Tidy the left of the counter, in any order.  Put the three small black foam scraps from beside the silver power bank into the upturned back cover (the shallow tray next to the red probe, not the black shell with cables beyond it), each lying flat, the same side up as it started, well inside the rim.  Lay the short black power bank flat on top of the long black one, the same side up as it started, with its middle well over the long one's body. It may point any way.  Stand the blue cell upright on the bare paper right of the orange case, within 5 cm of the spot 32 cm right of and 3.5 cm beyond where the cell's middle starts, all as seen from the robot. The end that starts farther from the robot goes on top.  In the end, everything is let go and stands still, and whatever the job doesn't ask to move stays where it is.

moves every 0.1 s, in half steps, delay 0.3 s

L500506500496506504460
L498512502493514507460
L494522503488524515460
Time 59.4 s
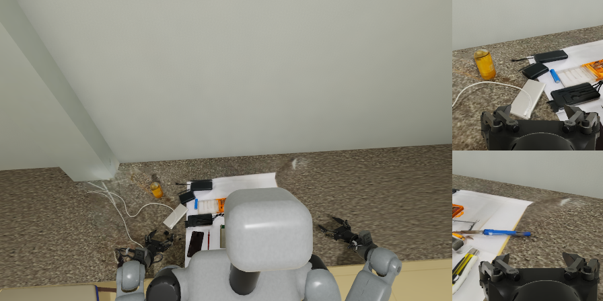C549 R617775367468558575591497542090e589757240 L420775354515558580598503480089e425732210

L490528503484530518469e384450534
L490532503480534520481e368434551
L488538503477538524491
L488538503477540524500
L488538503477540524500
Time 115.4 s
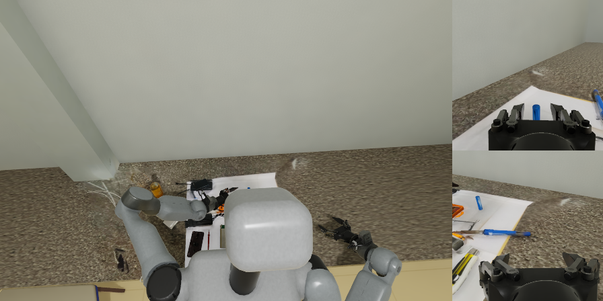C549 R617775367468558575591497542090e589757240 L516786418578526557559500419046e404697350

hold
hold
hold
hold
hold
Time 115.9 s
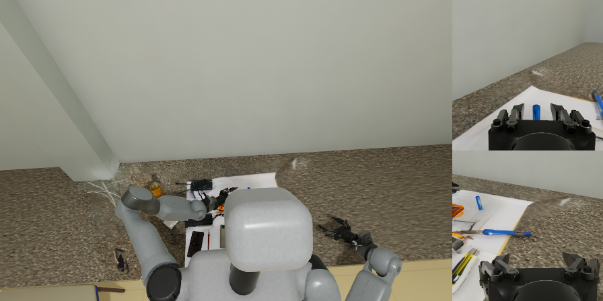C549 R617775367468558575591497542090e589757240 L516786418578526557559500419046e404697350

hold
hold
hold
hold
hold
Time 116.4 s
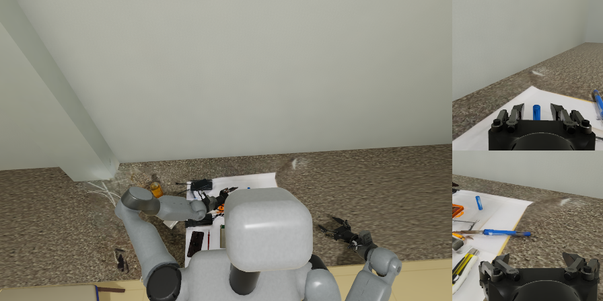C549 R617775367468558575591497542090e589757240 L516786418578526557559500419046e404697350

done
